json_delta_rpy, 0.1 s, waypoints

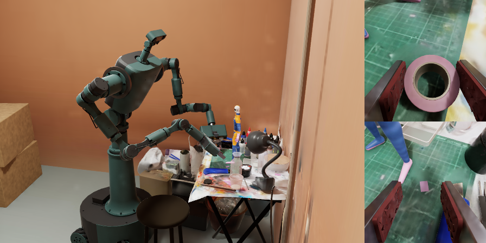R 727 -67 75, 60 42 -68, 57 -82 0, 32. L 651 98 31, 41 -64 -65, -84 -54 0, 40. Base. Camera 1144 -1615 844, -36 87 -34, 92 38 0

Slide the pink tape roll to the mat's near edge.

{"right": {"position": {"x": 0.2, "y": 0.0, "z": 0.4}, "rotation": {"roll": 0.2, "pitch": 0.0, "yaw": -0.4}, "grip": 0.37}, "left": {"position": {"x": 2.6, "y": 6.4, "z": -0.8}, "rotation": {"roll": -0.2, "pitch": -0.9, "yaw": 0.5}, "grip": 0.40}, "base": {"forward": -1.2, "left": 0.3, "turn_left": 0.0}}
